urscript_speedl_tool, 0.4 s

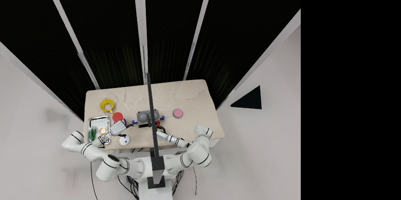R 44 1276 492, -13 54 83, -99 0 -15, 17, tips -15 91 116, -33 108 146, -43 76 115, -55 77 96, -72 81 90. L -180 1155 419, 71 70 1, 60 -61 51, 90, tips 15 69 140, 28 143 154, 28 82 89, 43 83 79, 60 85 70. Camera 1340, -2 86 51, 100 2 0

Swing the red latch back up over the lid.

speedl(in_tool([-0.029, 0.002, -0.017, 0.00, 0.62, 0.01]), a=5) # right
rq_move(230) # right
set_thumb([0.000, 0.000, 0.000]) # right
set_index([0.000, 0.000, 0.000]) # right
set_middle([0.000, 0.000, 0.000]) # right
set_ring([0.000, 0.000, 0.000]) # right
set_little([0.000, 0.000, 0.000]) # right
speedl(in_tool([0.000, 0.000, 0.000, 0.00, 0.00, 0.00]), a=5) # left
rq_move(39) # left
set_thumb([0.000, 0.000, 0.000]) # left
set_index([0.000, 0.000, 0.000]) # left
set_middle([0.000, 0.000, 0.000]) # left
set_ring([0.000, 0.000, 0.000]) # left
set_little([0.000, 0.000, 0.000]) # left
